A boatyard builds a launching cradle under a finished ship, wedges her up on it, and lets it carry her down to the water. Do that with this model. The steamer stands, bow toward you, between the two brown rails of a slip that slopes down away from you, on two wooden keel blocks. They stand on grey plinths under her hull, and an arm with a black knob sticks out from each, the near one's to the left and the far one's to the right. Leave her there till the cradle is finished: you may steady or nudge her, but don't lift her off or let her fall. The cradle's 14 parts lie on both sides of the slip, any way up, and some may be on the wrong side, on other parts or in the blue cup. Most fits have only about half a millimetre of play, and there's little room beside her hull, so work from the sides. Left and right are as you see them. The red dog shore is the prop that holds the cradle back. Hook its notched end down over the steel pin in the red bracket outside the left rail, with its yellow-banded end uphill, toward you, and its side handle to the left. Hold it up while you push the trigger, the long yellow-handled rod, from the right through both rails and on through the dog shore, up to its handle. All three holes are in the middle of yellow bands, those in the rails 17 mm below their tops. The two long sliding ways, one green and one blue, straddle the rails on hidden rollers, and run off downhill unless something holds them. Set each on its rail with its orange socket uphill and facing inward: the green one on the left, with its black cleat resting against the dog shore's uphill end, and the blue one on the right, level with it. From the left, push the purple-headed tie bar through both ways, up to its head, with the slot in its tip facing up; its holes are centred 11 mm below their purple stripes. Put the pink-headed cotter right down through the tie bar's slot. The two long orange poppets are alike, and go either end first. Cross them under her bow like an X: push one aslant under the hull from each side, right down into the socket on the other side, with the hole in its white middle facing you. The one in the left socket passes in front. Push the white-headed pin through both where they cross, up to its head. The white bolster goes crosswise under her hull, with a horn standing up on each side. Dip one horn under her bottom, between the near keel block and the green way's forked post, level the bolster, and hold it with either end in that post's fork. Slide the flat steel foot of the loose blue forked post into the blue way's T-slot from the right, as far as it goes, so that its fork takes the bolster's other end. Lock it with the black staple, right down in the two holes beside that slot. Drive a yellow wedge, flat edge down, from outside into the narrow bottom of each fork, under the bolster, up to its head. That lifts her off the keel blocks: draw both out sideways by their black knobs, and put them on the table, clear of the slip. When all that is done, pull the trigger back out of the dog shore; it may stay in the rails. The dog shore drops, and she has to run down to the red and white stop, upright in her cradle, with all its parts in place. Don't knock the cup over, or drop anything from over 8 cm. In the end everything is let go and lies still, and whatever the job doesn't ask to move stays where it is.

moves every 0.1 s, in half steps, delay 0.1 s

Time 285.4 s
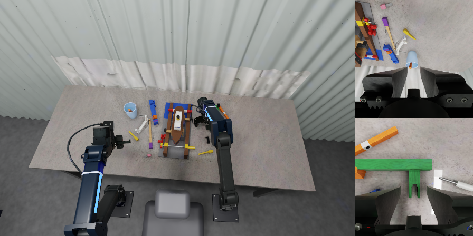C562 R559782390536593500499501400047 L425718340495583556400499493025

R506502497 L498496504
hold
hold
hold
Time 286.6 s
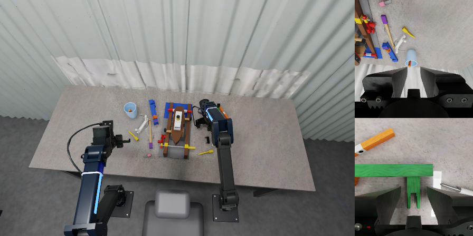C562 R563788389537593499498499400047 L425718340494582557400498492025

R506520506
R502512505
R500504504
R500502504
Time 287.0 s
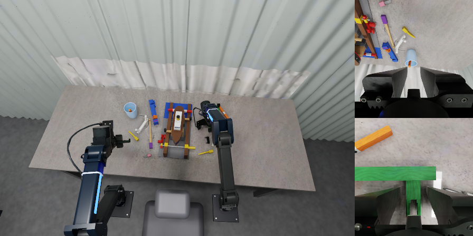C562 R564792389537593499498499400047 L425718340494582557400498492025

R500500504502500501460
R500500504502500501460
R500500504502500501466
R499500502500500500477
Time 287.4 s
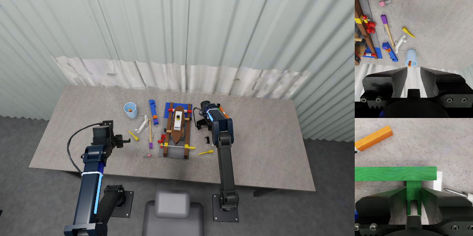C562 R564792389537593499498500400024 L425718340494582557400498492025

R499500502500500500477
R499500502500500500477
hold
hold
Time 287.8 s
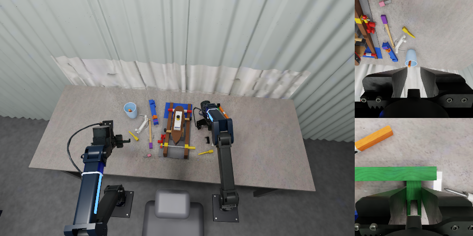C562 R564792389537593499498499400024 L425718340494582557400498492025

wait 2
R500492500 L507496508500506500525
R500484500 L514492516500512500525
R496462498 L535482541501528498514
R495440497502500501490 L554476560502544496500
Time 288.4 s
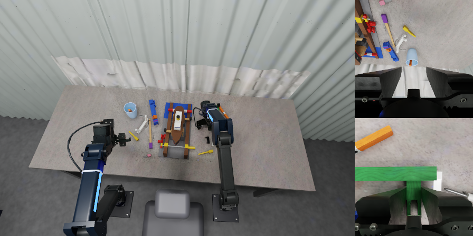C562 R564791389537593498498499400024 L426717343496582557400498495048

R482418495507502499490 L575472576506556494500
R470408497515504497490 L583474578507560495500
R454404489521506500490 L589476579510562494500
R441402480522508501490 L592478578510562494500
